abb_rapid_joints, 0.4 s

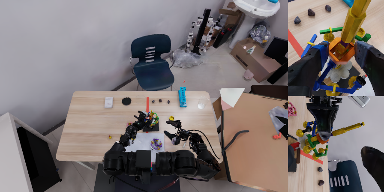R joints 0 48 -26 78 -32 -7 57, 271 -110 207, 44 90 -8, 39 -11 91, 80. L joints -14 -17 33 80 -27 -11 16, 366 -16 160, 68 -63 -38, -64 -76 13, 32. Camera -139 9 1249, 53 2 -85, 1 -100 -2
T_ROB_R: MoveAbsJ [0.0,47.6,-25.5,78.5,-31.9,-6.8,57.4], vmax, fine, tool0;
T_ROB_R: g_MoveTo 79.6;
T_ROB_L: MoveAbsJ [-13.8,-17.1,33.2,80.2,-27.0,-11.4,15.6], vmax, fine, tool0;
T_ROB_L: g_MoveTo 31.7;

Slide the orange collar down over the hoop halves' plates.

T_ROB_R: g_MoveTo 80.4;
T_ROB_L: MoveAbsJ [-13.8,-16.9,33.4,78.4,-27.0,-11.9,14.1], vmax, fine, tool0;
T_ROB_L: g_MoveTo 0.0;
